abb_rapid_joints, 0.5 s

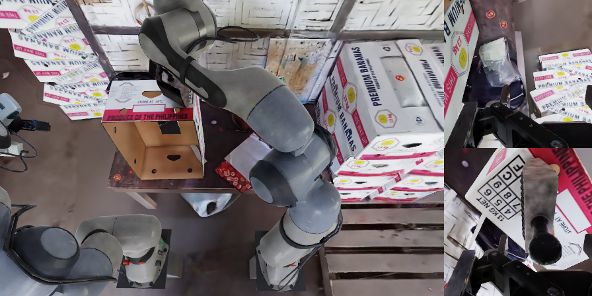R joints 28 9 12 -73 4 97 -14, 491 148 672, 12 23 -96, -81 59 4, 88. L joints 4 -35 42 -134 5 128 44, 350 631 535, 46 2 -89, 1 100 3, 87. Camera -137 -47 1293, 48 1 -88, 2 -100 0
T_ROB_R: MoveAbsJ [27.9,8.8,12.2,-73.5,3.9,97.2,-13.8], vmax, fine, tool0;
T_ROB_R: g_MoveTo 88.0;
T_ROB_L: MoveAbsJ [4.2,-35.2,41.8,-134.3,4.7,128.0,43.8], vmax, fine, tool0;
T_ROB_L: g_MoveTo 87.3;

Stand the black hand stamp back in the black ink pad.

T_ROB_R: MoveAbsJ [27.9,8.9,12.2,-73.4,3.9,97.2,-13.8], vmax, fine, tool0;
T_ROB_R: g_MoveTo 44.4;
T_ROB_L: g_MoveTo 88.0;
